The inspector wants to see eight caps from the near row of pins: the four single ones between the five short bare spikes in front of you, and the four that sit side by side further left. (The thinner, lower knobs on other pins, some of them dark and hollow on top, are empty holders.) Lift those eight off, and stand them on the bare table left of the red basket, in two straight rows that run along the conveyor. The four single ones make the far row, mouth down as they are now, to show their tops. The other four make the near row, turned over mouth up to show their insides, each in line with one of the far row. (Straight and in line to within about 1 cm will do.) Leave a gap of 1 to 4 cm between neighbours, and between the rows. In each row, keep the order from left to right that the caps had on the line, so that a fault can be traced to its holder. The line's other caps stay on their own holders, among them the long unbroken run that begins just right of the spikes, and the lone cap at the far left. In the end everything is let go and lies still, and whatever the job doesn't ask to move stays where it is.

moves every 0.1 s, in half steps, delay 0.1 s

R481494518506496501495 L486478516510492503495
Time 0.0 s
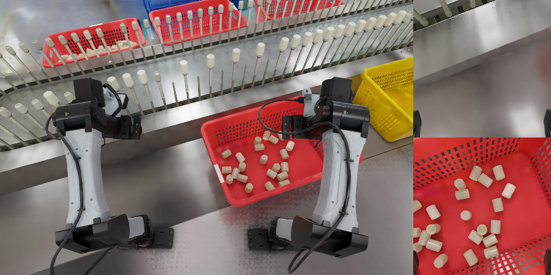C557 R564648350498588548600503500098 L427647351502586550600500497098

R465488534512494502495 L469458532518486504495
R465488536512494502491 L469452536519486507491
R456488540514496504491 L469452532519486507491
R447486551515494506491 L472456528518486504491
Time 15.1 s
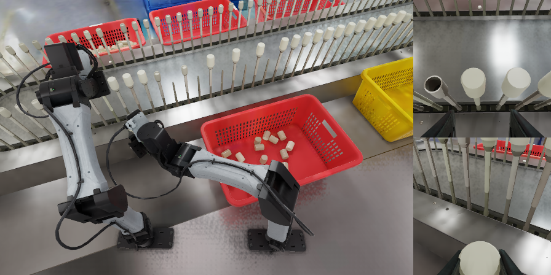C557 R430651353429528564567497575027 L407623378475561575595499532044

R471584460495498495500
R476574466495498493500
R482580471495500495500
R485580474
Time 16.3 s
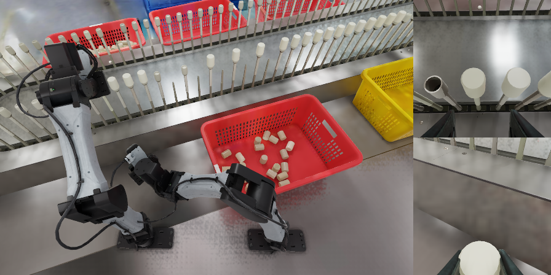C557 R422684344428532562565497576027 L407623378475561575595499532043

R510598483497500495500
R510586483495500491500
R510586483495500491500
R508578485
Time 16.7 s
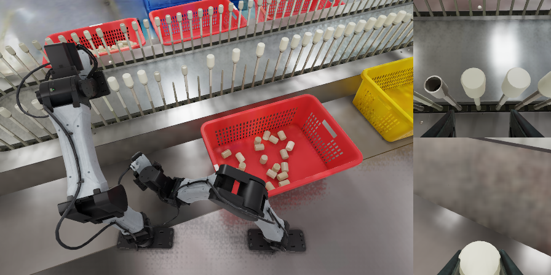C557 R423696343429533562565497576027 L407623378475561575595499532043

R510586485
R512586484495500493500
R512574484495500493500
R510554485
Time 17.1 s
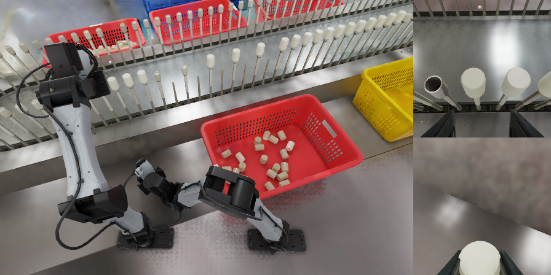C557 R424708342429534562565497576027 L407623378475561575595499532043

R510546485
R512546486
R512542486
R510534485
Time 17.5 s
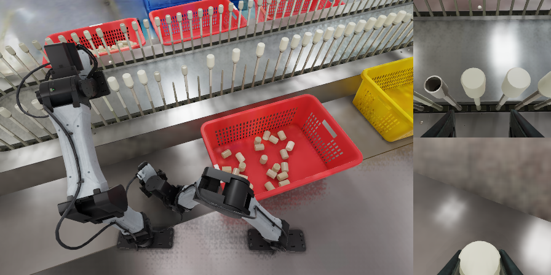C557 R424712342429534562565497576027 L407623378475561575595499532043

R504524488
R497514492498500500500
R491508493499500504500
R487500494
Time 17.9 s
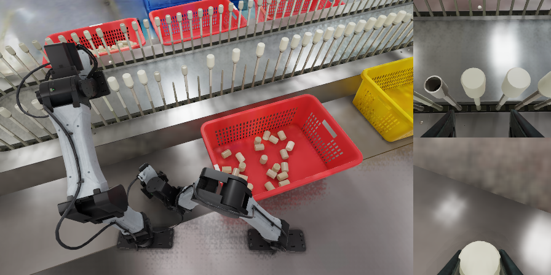C557 R424715342429534562565496576027 L407623378475561575595499532043

R489496494
R491496493
R493498493
R493498493
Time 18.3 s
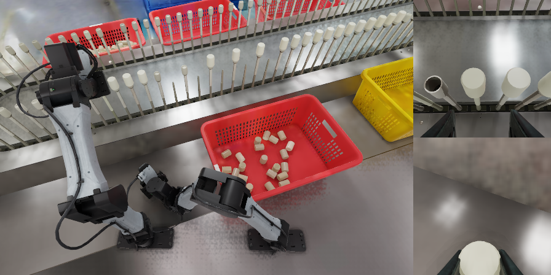C557 R424715342429534562565497576027 L407623378475561575595499532043

R493496493
R493496493
R493496493
R493496493
R493496493
R493498493
R497498495
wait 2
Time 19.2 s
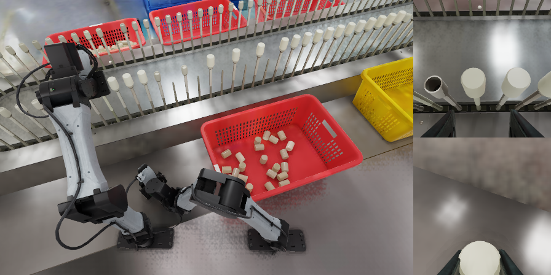C557 R423715341429533562565498576027 L407623378475561575595499532043

hold
R500500500500500502515
R500500500500500502515
R500500500500500500509
hold
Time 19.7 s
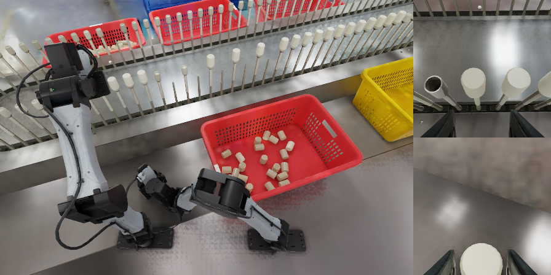C557 R423714341428533562565498576041 L407623378475561575595499532043

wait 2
R498476500503500505500
R496450501505500511500
R496418501506500515500
R495388503505500519500
R501346506506500517500
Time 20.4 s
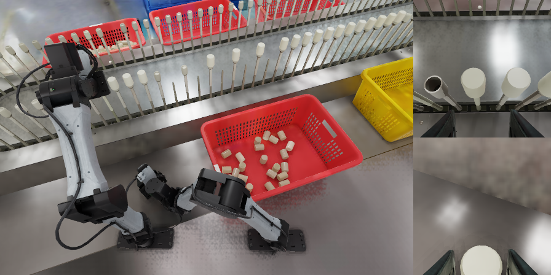C557 R422711341428531562565499576041 L407623378475561575595499532043

R507322507506500515500
R505354507506500517500
R508350513506500517500
R518362515503500506500
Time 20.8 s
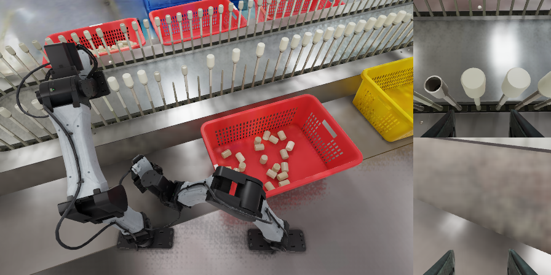C557 R422692341427528562565500576041 L407623378475561575595499532043

R535344525503502506520
R527356524506502515520
R538352533506504517509
R559380542501506506500
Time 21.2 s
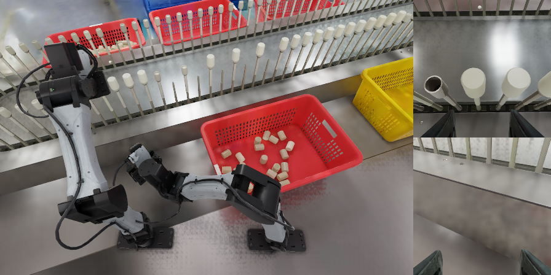C557 R426676344428528564567500574061 L407623378475561575595499532043

R581380558501508504500
R584378562503510510500
R579390555505508511500
R573412544503506506500
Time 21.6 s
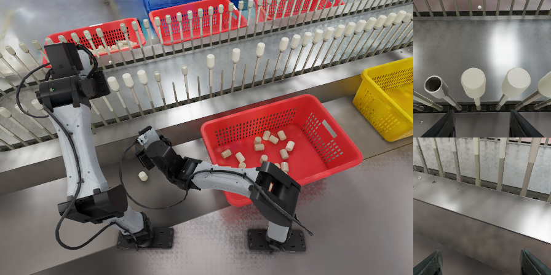C557 R438664354434530569573500569061 L407623378475561575595499532043

R549438527
R551436529503502505500
R558432532503502505500
R571422542503506506500
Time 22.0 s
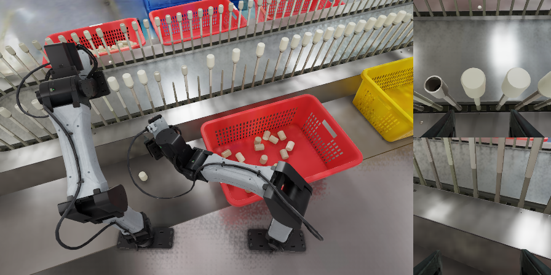C557 R446661360438534571576500566061 L407623378475561575595499532043

R554424530507504509500
R553424527507502507500
R560432531506502503500
R571428540504504503500
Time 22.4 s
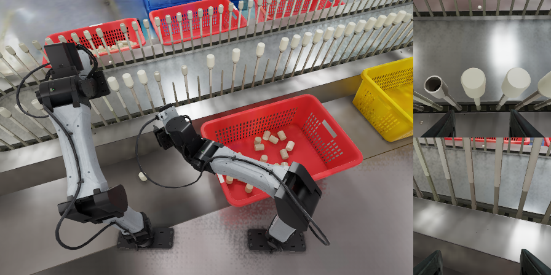C557 R455656367442534574579501561061 L407623378475561575595499532043

R555430528507502505500
R553426523507502505500
R559432526506502503500
R572426536506504503500
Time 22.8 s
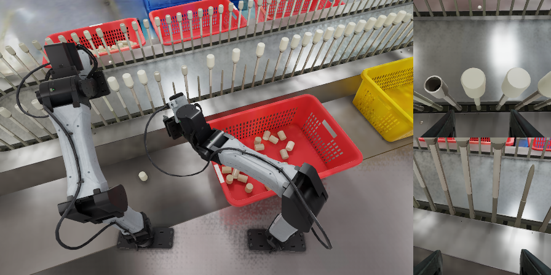C557 R463651373446536576582501557061 L407623378475561575595499532043

R557432526508502503500
R556430522508502503500
R559432524506502501500
R570428532506504501500
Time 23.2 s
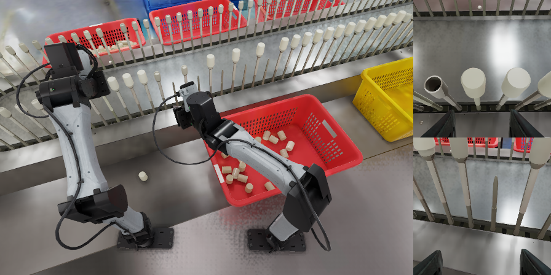C557 R472646380451538579585501553061 L407623378475561575595499532043

R555432524510502503500
R554436521508500503500
R559442524506500501500
R570432534506504501500
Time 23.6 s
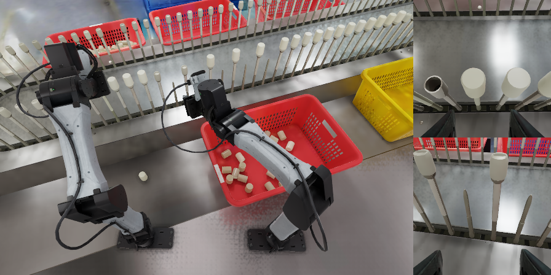C557 R482640386455537581588501548061 L407623378475561575595499532043

R551446523506502501500
R545454522504500499500
R551466529501500496500
R561462541501502494500
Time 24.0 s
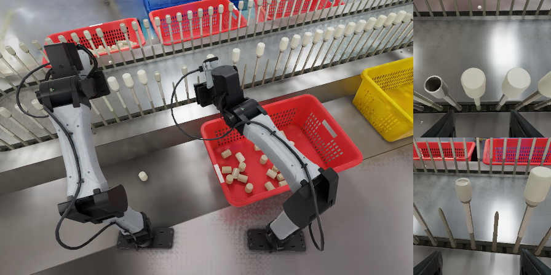C557 R491632391459536583590501544061 L407623378475561575595499532043

R557466552503502494500
R548472561503500496500
R538482558501498496500
R516500563
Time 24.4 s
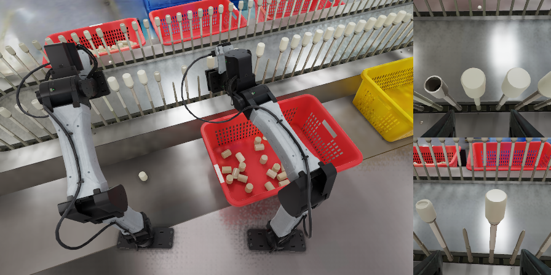C557 R500628402464537585592500539061 L407623378475561575595499532043

R494510562501494496500
R484516558501494496500
R490514541501494496500
R496508532503494496500
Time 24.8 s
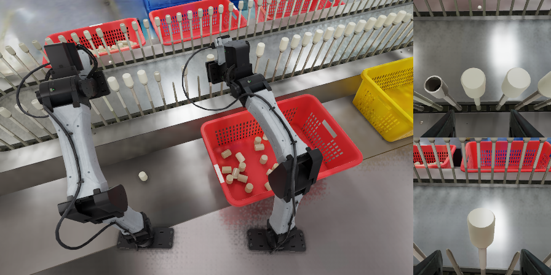C557 R498632412464539585592500539061 L407623378475561575595499532043

R498498528504494499500
R498496528504494499500
R498502526502496498500
R501502520
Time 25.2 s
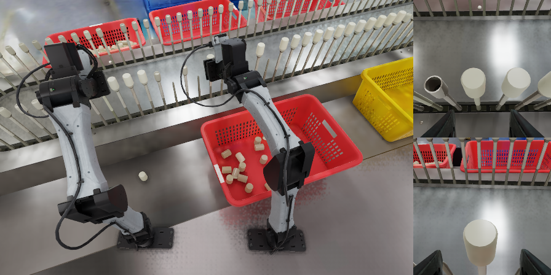C557 R496633417463538585592500540061 L407623378475561575595499532043

R500500516
R500498514
R498500512502498498500
R496504512500500498500
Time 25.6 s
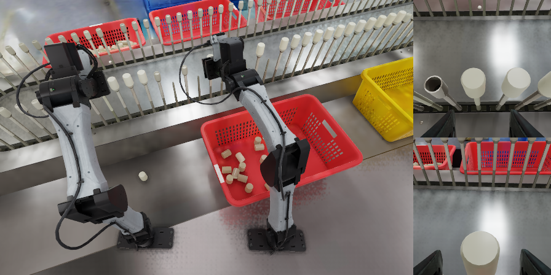C557 R495633419463538585592500540061 L407623378475561575595499532043

R496504512
R501500508
R504498503
R504496501
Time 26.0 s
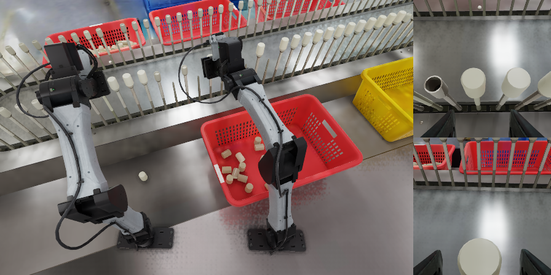C557 R495634421463538585592500540061 L407623378475561575595499532043

R504496501
R504498501
R504500501
R504500501
R504500501
R504500501
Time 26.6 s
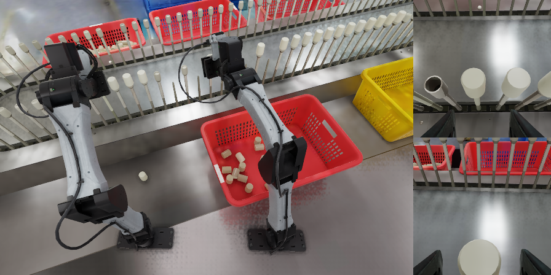C557 R495634421463538585592500540061 L407623378475561575595499532043

R504500501
R504500501
R504500501
R504500501
R504500501
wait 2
R502500500500500500495
R502500500500500500495
R502500500500500500491
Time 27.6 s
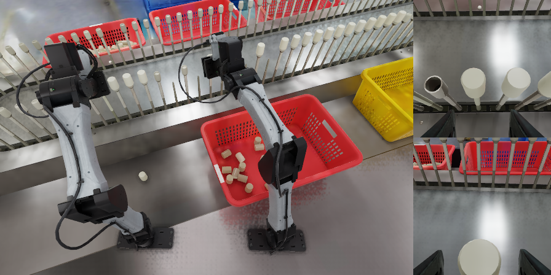C557 R495634421463538585592499540057 L407623378475561575595499532043

R500500500500500500491
R500500500500500500491
R500500498500500500491
R500500500500500500491
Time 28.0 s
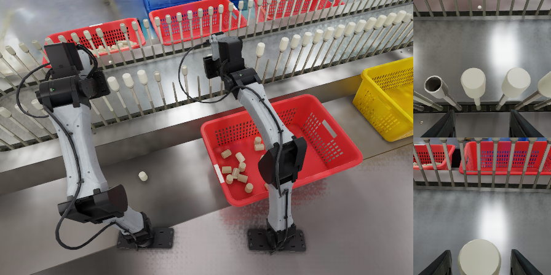C557 R495634421463538585592499540043 L407623378475561575595499532043

R502500500500500500491
R502500500500500500491
R500500498500500500491
R500500498500500500491
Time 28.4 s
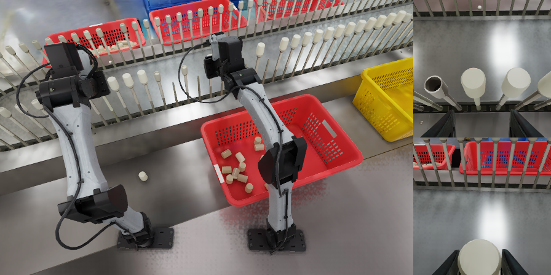C557 R495634421463538585592499540029 L407623378475561575595499532043

R500500498500500500491
R500500500500500500491
R500500500500500500495
R502500500500500500495
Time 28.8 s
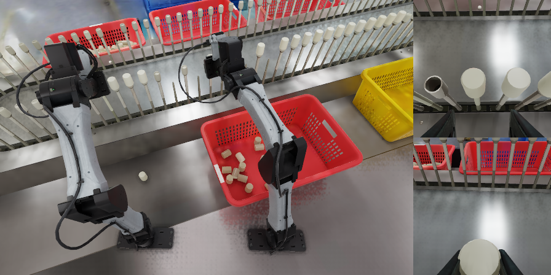C557 R495634421463538585592499540027 L407623378475561575595499532043

R502500500500500500495
R500500498500500500506
R500480498504500503500
R500462500506500503500
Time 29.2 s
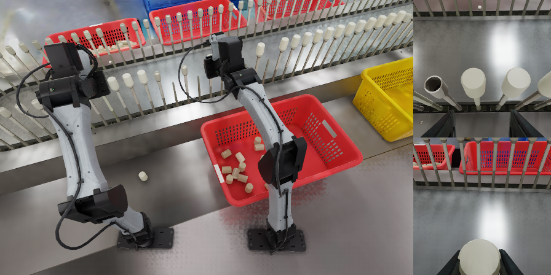C557 R495634421463538585592499540027 L407623378475561575595499532043

R503440490511500506500
R506428483517500506500
R502438456517498506500
R498432427519496509500
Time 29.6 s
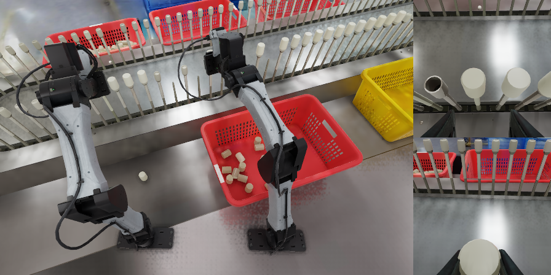C557 R495628421462532587592499540027 L407623378475561575595499532043

R501438421515496506500
R479446414511494506500
R468470413506494503500
R456492411502492502500
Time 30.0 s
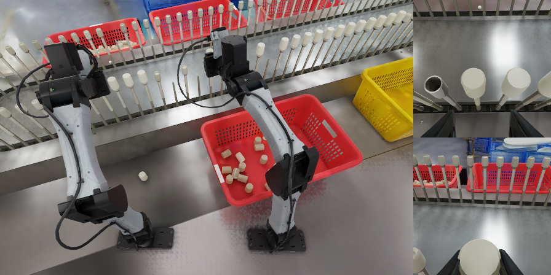C557 R492622409459527587590499543027 L407623378475561575595499532043

R467494433
R473492434502498502500
R472492427502498502500
R461494416499496504500
